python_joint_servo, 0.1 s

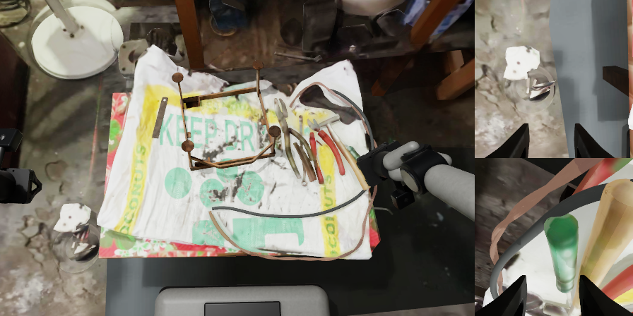R joints -55 38 -93 -55 -109 -13 1, 477 -317 50, 44 1 -90, -44 87 -21, 34. L joints -16 76 -23 -96 70 52 -4, 400 454 132, 27 -1 -96, -6 -100 0, 29. Camera 183 13 833, 37 -1 -93, -2 -100 0
right.servo_j([-0.956, 0.655, -1.621, -0.964, -1.899, -0.231, 0.013])
right.gripper.move(0.034)
left.servo_j([-0.277, 1.333, -0.408, -1.678, 1.214, 0.914, -0.066])
left.gripper.move(0.029)

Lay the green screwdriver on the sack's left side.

right.servo_j([-0.942, 0.641, -1.611, -0.939, -1.910, -0.223, 0.022])
left.gripper.move(0.030)
